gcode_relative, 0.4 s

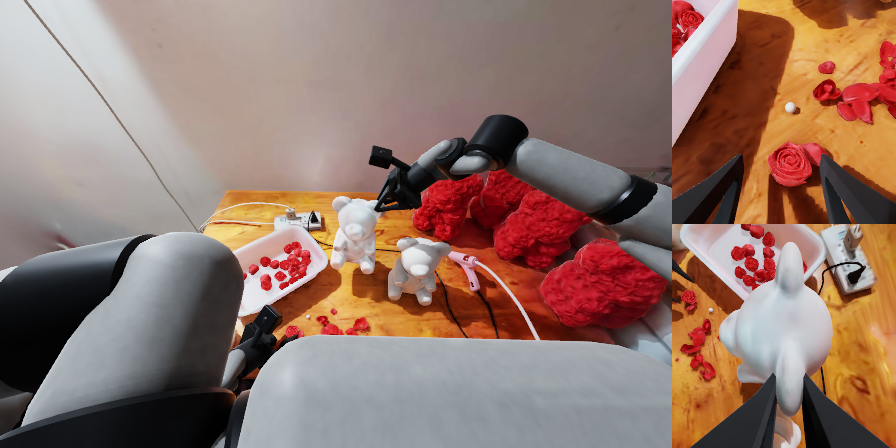R 467 -36 268, 10 59 -80, 99 -16 0, 17. L 258 183 37, 65 -50 -57, -61 -79 -1, 53. Base. Camera 64 61 621, 69 1 -72, 2 -100 1

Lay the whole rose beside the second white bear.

T1 G91 G1 X-26.8 Y-5.9 Z-36.0 A0.4 B0.7 C0.9 S10.4
T2 G91 G1 X-0.1 Y-6.0 Z-14.4 A-0.1 B-0.2 C0.1 S54.1
